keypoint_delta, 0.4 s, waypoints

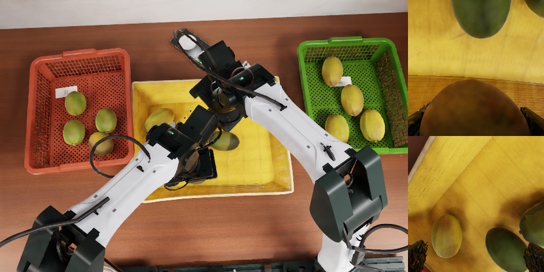R 7 755 353, -28 93 26, 67 38 -64, 80. L -34 795 197, 13 99 4, 98 -13 15, 65. Camera 898, -1 94 35, 100 1 0

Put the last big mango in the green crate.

R441509499503502505504502492 L438477491527481506541504520
